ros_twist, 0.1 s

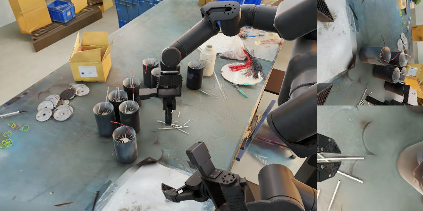R 451 -11 50, 0 0 -100, 54 -84 0, 16. L 260 316 210, 76 -26 -60, -31 -95 3, 108. Camera 91 702 881, 37 -64 -68, -87 -50 0

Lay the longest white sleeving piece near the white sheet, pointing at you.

right_twist: {linear: {x: -0.003, y: 0.005, z: -0.022}, angular: {x: 0.00, y: 0.00, z: 0.00}}
right_gripper: {position: 0.016}
left_twist: {linear: {x: 0.000, y: 0.000, z: 0.000}, angular: {x: 0.00, y: 0.00, z: 0.00}}
left_gripper: {position: 0.108}
